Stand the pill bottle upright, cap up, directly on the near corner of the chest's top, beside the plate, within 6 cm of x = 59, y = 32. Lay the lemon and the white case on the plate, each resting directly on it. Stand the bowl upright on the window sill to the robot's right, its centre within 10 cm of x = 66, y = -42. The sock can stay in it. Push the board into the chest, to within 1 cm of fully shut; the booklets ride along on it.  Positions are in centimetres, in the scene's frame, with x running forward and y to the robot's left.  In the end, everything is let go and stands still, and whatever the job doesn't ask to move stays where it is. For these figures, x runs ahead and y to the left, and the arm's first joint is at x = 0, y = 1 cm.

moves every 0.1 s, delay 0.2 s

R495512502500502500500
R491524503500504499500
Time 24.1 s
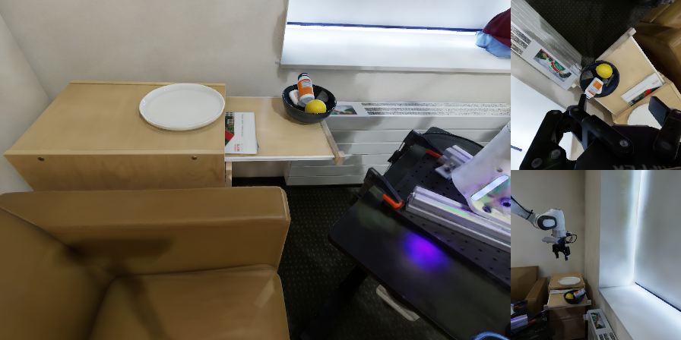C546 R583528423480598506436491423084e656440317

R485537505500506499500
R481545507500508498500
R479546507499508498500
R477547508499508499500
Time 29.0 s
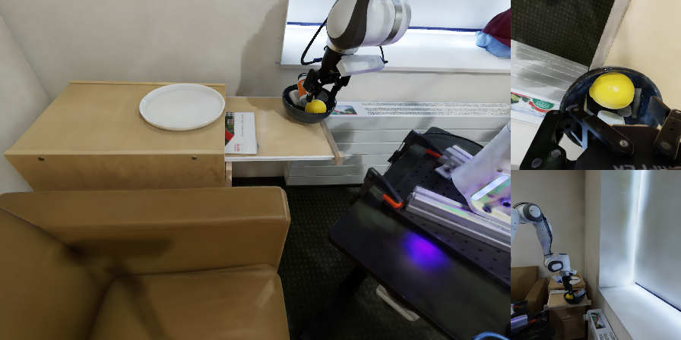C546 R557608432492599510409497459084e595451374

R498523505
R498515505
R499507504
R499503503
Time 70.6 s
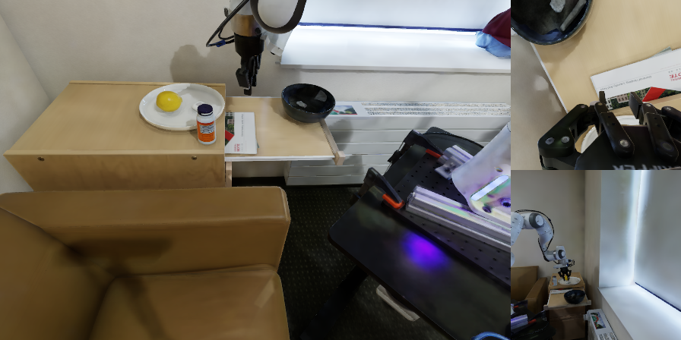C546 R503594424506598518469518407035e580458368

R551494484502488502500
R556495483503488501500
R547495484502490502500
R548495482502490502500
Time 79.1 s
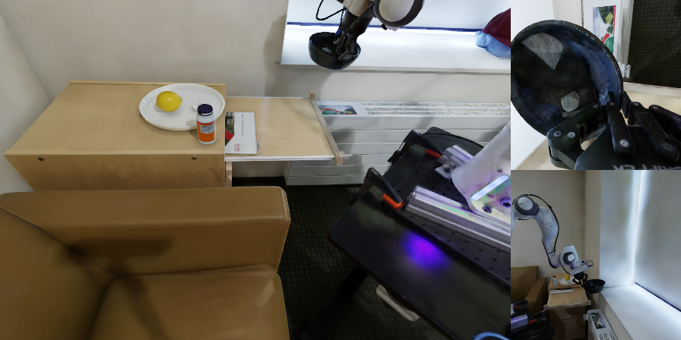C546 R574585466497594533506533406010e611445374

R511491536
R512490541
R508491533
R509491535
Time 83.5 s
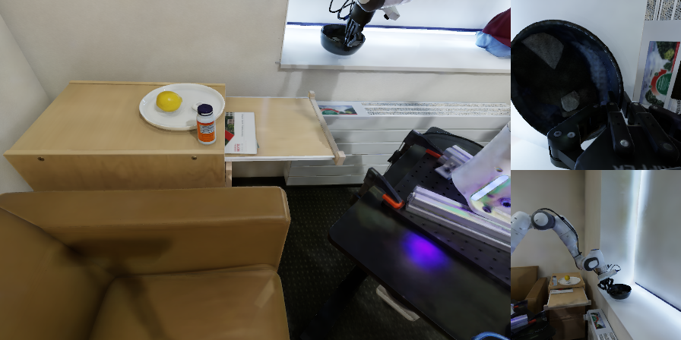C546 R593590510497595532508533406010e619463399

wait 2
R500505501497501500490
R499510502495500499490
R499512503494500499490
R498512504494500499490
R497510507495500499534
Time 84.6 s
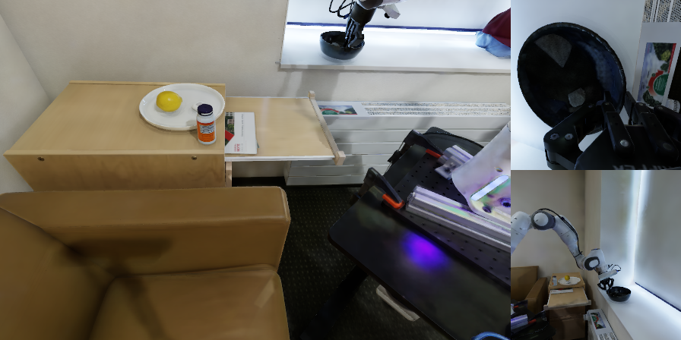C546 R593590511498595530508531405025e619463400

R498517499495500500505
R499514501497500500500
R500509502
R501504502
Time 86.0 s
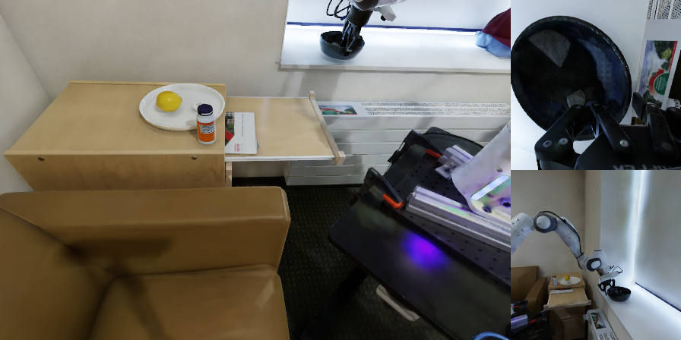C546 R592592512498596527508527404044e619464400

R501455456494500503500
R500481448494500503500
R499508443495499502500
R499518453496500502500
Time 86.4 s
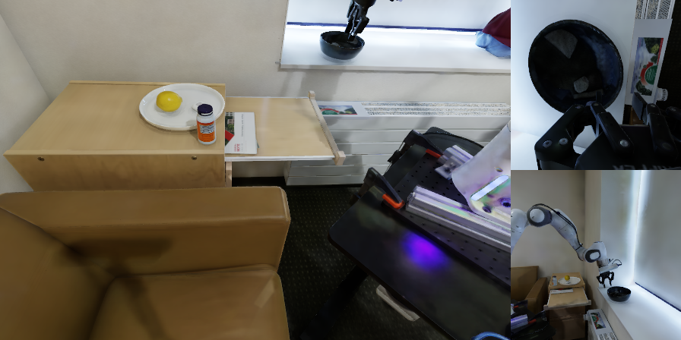C546 R591577505496597522508523403044e621457394

R498523457497500502500
R497522461499500503500
R497524459499500503500
R498518466500501503500
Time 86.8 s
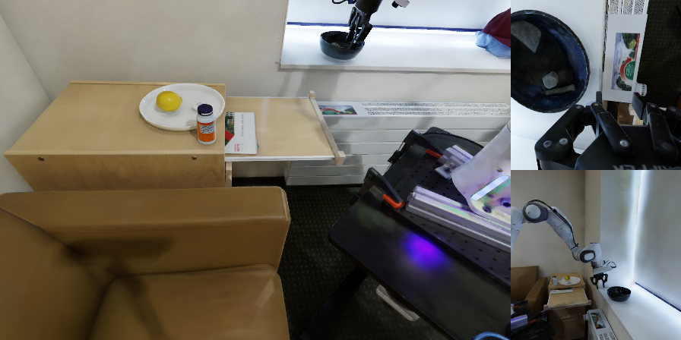C546 R590584492495599516509516402044e622453390

R498518465500501503500
R498518464500501503500
R497521460500501503500
R498516467500501503500
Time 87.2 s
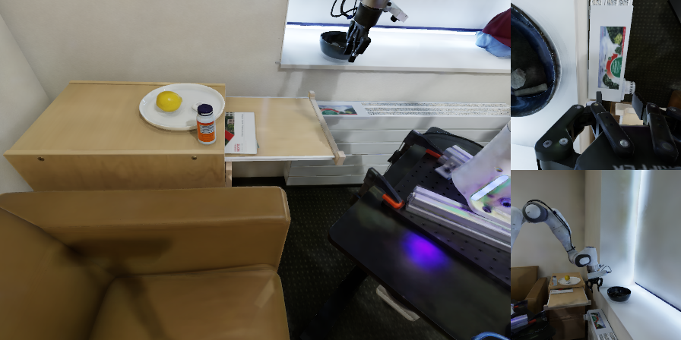C546 R588591482493599512509513401044e622453390

R498517466500501503500
R498518465500501503500
R498521461500501503500
R498518467
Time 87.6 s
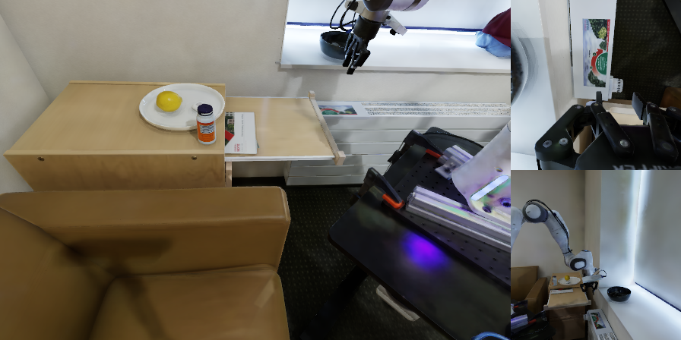C546 R587598472491599509509510401044e622453390

R498520467501501503500
R497522467500501503500
R496526463500501503500
R497523470
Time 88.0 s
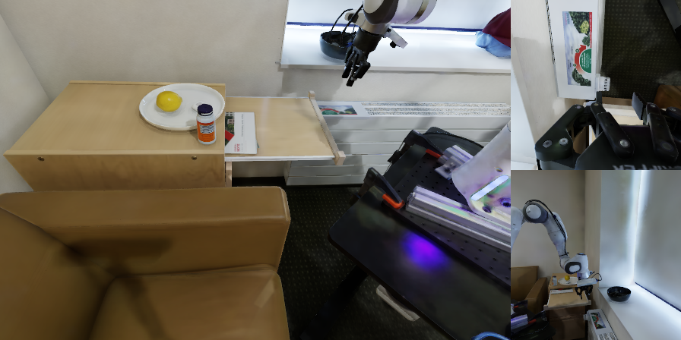C546 R586603463490599507509508401044e621453390

R497526471500501503500
R496529471500502503500
R495532468499502503500
R496528474500502503500
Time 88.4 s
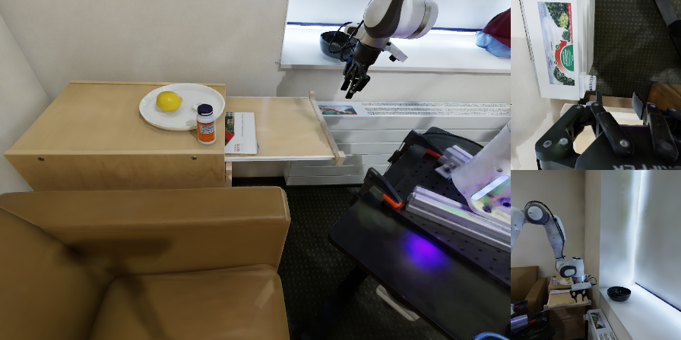C546 R584611452488599504510505401044e621455392

R495531476500502503500
R494534478499502503500
R492539476499502503500
R493533481499502503500
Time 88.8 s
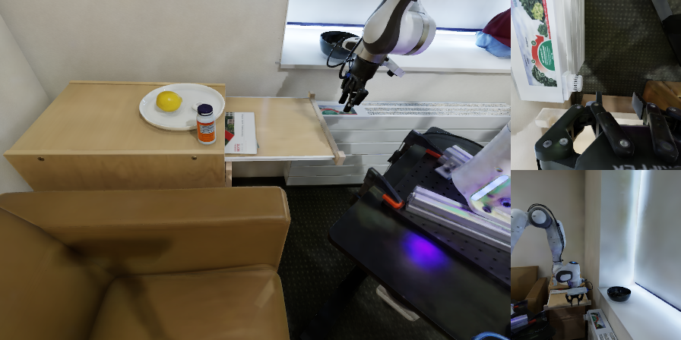C546 R583619445486599501510503401044e620459396

R488534481500502503500
R483535482500501502500
R484527489
R477518494
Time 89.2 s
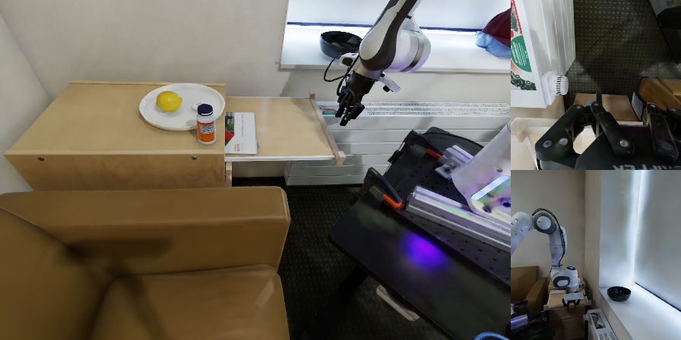C546 R581629437484599497510499400044e619466401

R472509499502502501500
R466503502502503500500
R461500502503503500500
R456501500502503500500
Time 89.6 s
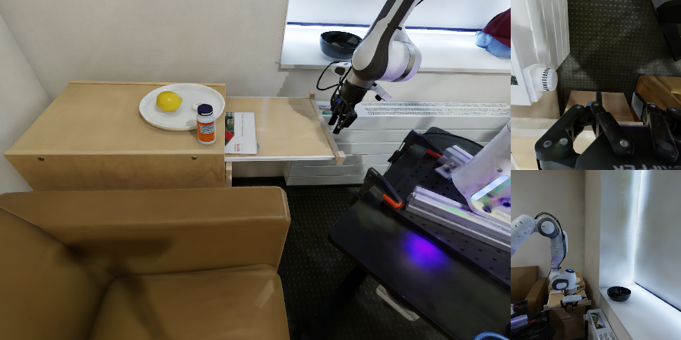C546 R574633434483598496511498401044e615469403

R453502498502503500500
R449503498501503500500
R446503498
R444503498
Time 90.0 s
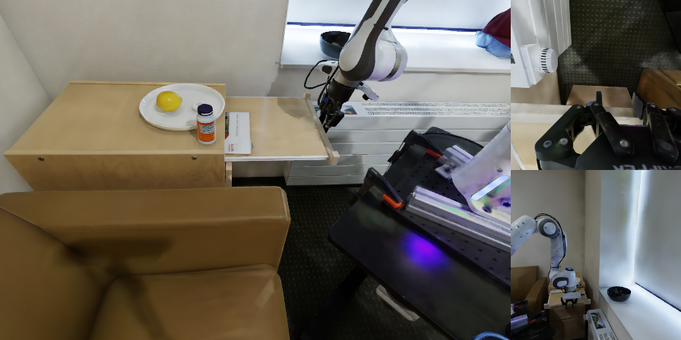C546 R562632433482598497510499401044e607470402

R444503498
R458503499
R459503499
R458503500
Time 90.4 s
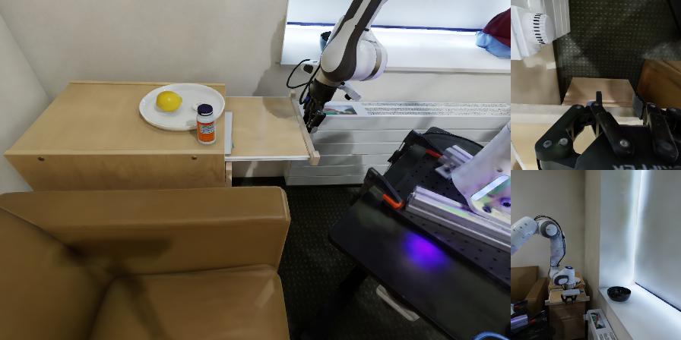C546 R547632432482598497510499401044e599472399

R454504500
R462504501
R458504500
R455504500
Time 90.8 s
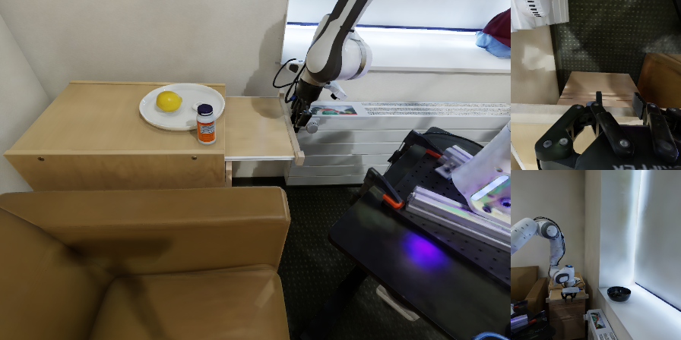C546 R537632431482598497510498401044e593473397

R450504500
R459504501
R456504500
R454505500
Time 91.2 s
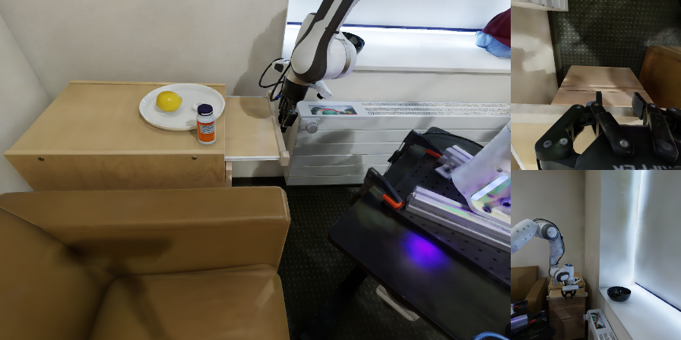C546 R525632430483598497510498401044e587475394

R450505500
R459505501
R456505501
R455505501
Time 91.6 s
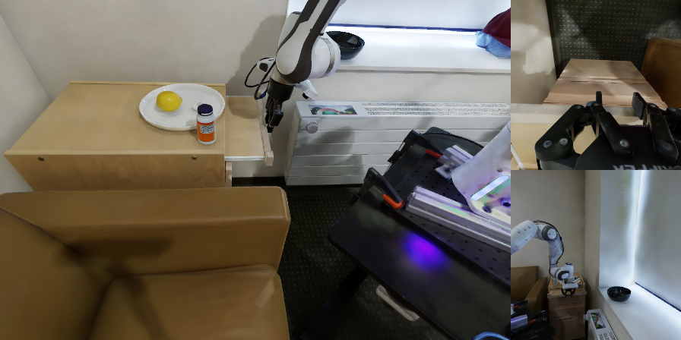C546 R514632429483598497510498401044e581478391

R454505501
R458505501502502500500
R461505501502502500500
R466505502502502500500
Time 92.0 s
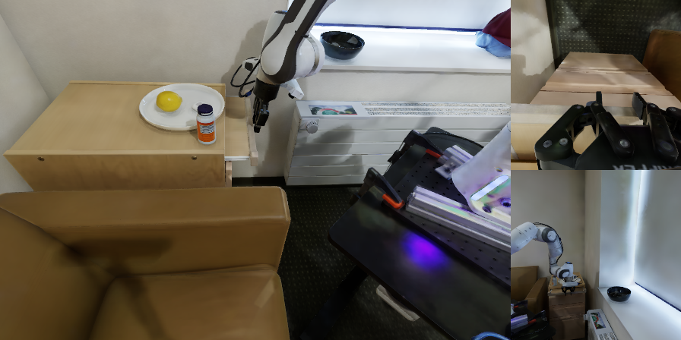C546 R505632428483598496510498401044e577481389

R471505502502502499500
R475505503502502499500
R478505503502502500500
R480505503503502500500
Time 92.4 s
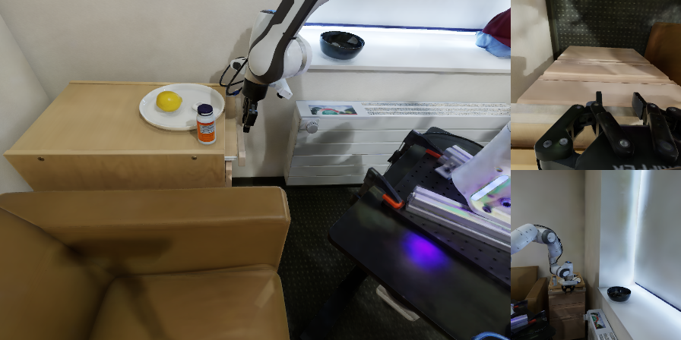C546 R497631427483598496510498401044e573484387

R482506503503502500500
R483505503502502500500
R483505503502502500500
R485505503502502500500
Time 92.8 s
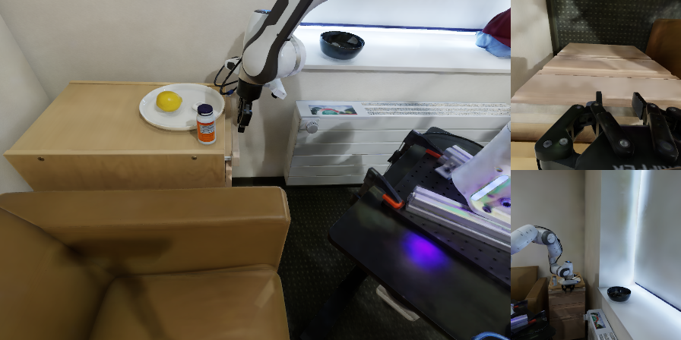C546 R493632427483598496510498401044e572486386

R488505504502502500500
R490505504502502500500
R492505504502503499500
R493505504502503499500
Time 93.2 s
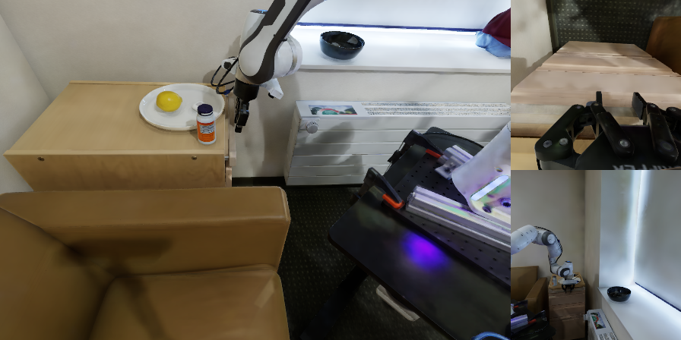C546 R491632427483598496511498401044e571487385

R493505503503502500500
R493504503
R495503502
R496501502
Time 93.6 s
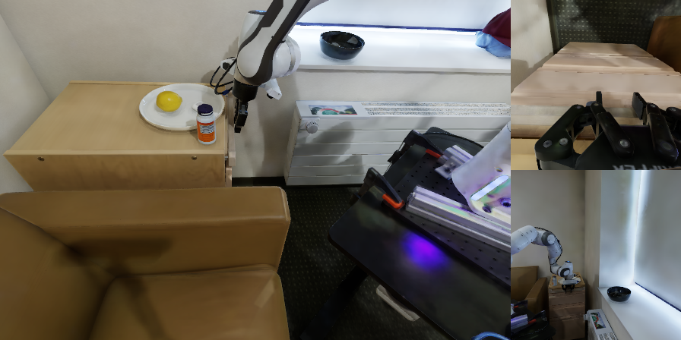C546 R490633427484599497509499400044e570487385

R498501502
R499500502
R499499502
hold
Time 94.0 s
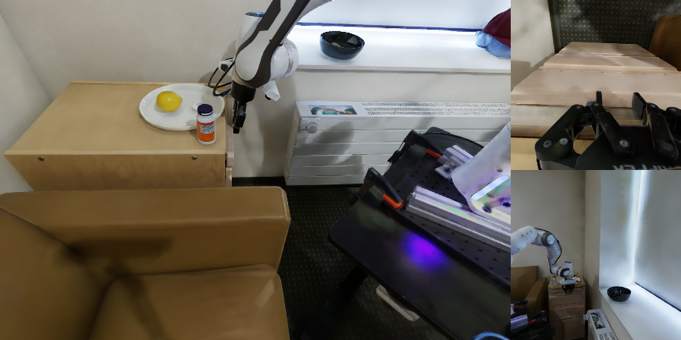C546 R490633427484599498509500400044e569488384

hold
hold
hold
hold
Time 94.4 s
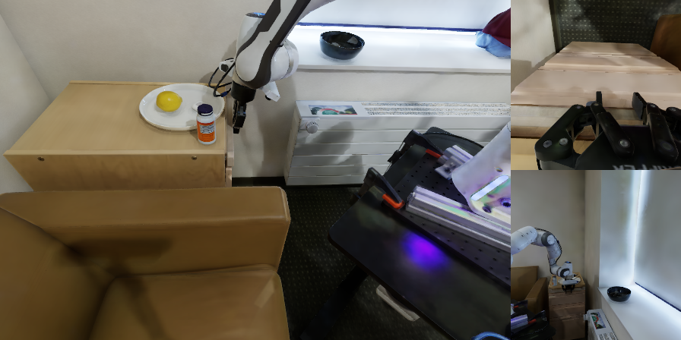C546 R489633428483599499509500400044e569488384

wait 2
R512495501
R525493502
R538477502499500500540
R551462499498499498540
R551448495497498497536
R546439490497497497527
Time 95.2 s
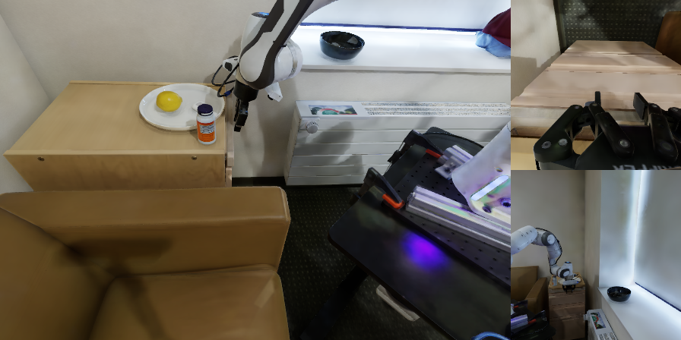C546 R493631431480598502506503400056e571485385

R537452485496497497518
R531470481496497496508
R527488480495497495500
R524499482495497495500
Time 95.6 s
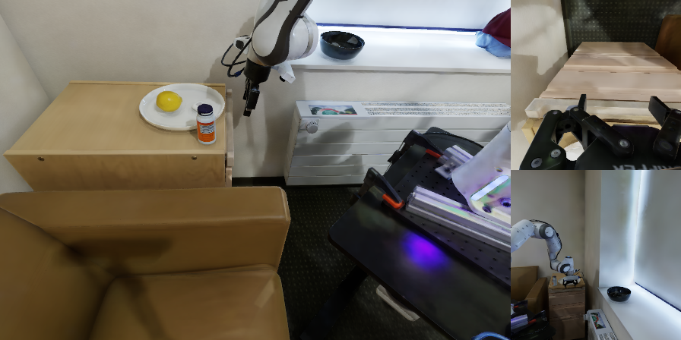C546 R498616433479598503505505400084e577474384

R522503484495497495500
R521502487495497495500
R517499490496497496500
R511496494498498498500
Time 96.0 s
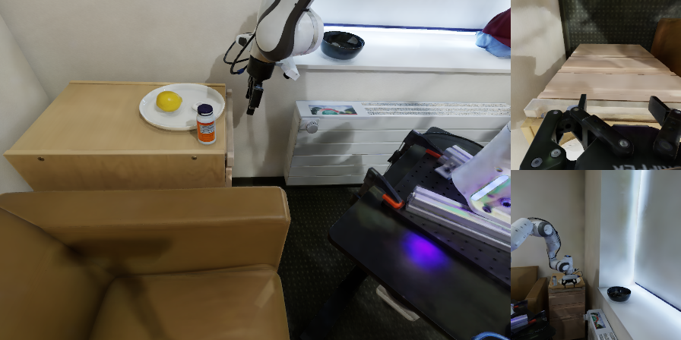C546 R501616431480598502506503400083e579471383

R506496497
R502497498
hold
hold
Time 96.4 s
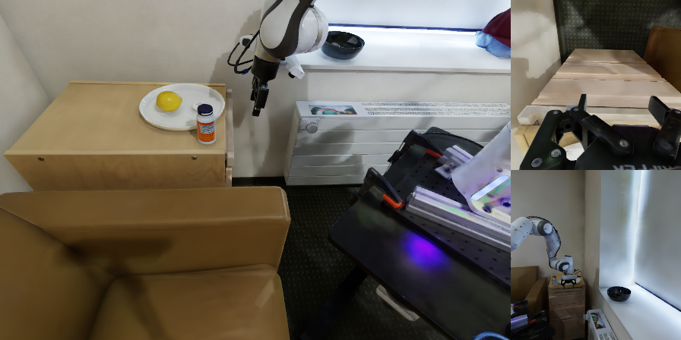C546 R505615429483599499508500400083e580469383

R499502501
R499502502
R499502502
R499502502
R499502502
R499502502
R499502502
R499502502
R499502502
R499502502
R499502502
R499502502
R498502502
R498501502
R498501503
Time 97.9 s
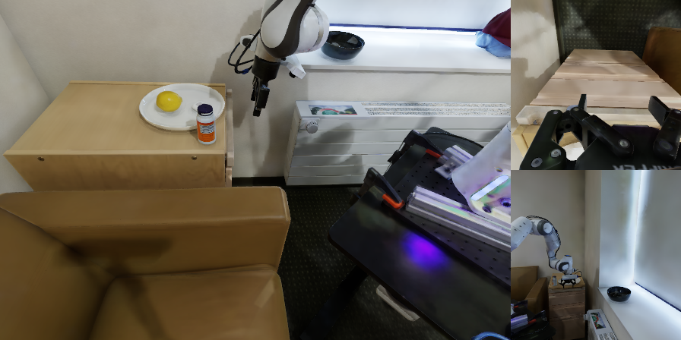C546 R505615428483599498508500400083e581469383

R498500503
R498500502
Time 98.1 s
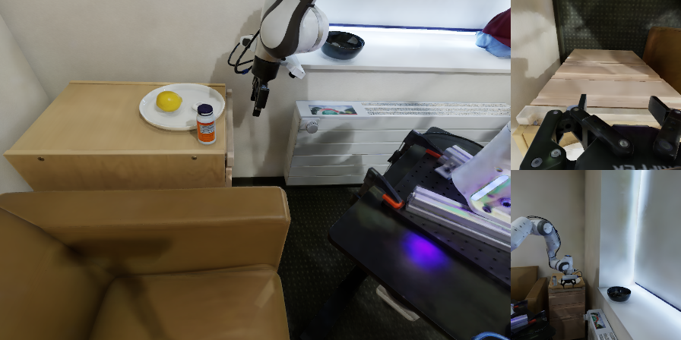C546 R505615428483599498508500400083e580469383

done
